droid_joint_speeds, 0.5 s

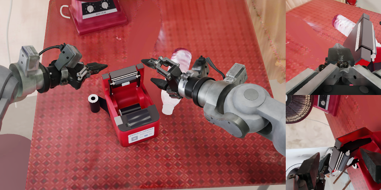R joints -171 -40 127 96 160 3 18, 649 -24 176, 65 63 -42, -24 -36 -90, 66. L joints 11 -54 12 -70 -34 23 46, 687 90 153, 47 -78 -43, -86 -52 0, 0. Camera 113 20 914, 53 -3 -85, -5 -100 0

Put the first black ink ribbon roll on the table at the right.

[0.37, 0.04, -0.53, 0.19, -0.73, 0.01, -0.12, 0.26, 0.00, 0.00, 0.00, 0.00, 0.00, 0.00, 0.00, 1.00]
